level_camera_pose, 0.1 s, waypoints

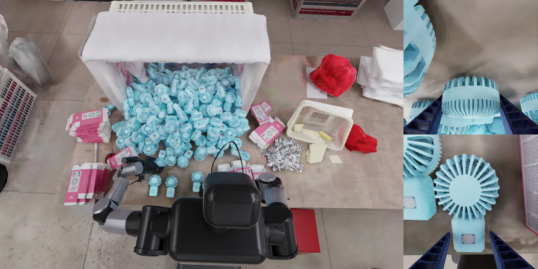R 51 1315 181, -5 99 16, 100 6 -5, 56. L -258 1326 385, 36 87 34, -73 4 68, 71. Camera 1348, 1 91 41, 100 -1 0
R513829295495599516600506495056 L436831346536587534427504568071

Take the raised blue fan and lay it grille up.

R517809299495599516600506495057 L431821335536587535427503568030
